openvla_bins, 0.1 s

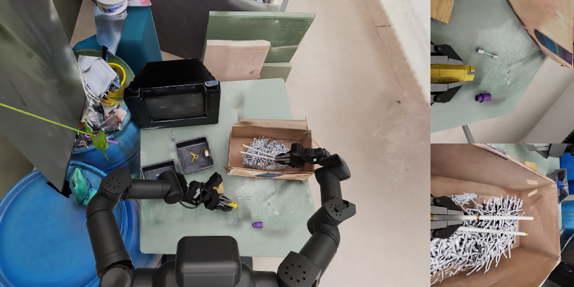R 301 76 1324, -74 12 67, 14 -93 33, 8. L 61 280 1258, 80 39 46, 18 58 -80, 26. Camera 1314, 2 -38 -92

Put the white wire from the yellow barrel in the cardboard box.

128 128 128 128 128 128 63 128 128 128 128 128 128 0
